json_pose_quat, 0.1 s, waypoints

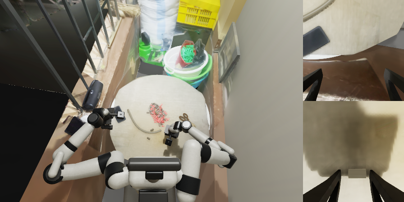R 329 -149 12, 0 0 -100, 34 94 0, 39. L 337 254 222, 0 -17 -99, -100 0 0, 86. Camera -117 27 1242, 52 -2 -86, 0 -100 3
{"right": {"position": [0.329, -0.149, 0.012], "rotation": [0.001, -0.175, -0.985, 0.001], "gripper": 0.039}, "left": {"position": [0.337, 0.254, 0.222], "rotation": [0.059, 0.704, -0.705, 0.062], "gripper": 0.086}}

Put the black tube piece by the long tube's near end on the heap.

{"right": {"position": [0.327, -0.146, 0.012], "rotation": [0.005, -0.174, -0.985, 0.002], "gripper": 0.031}, "left": {"rotation": [0.057, 0.708, -0.702, 0.063]}}
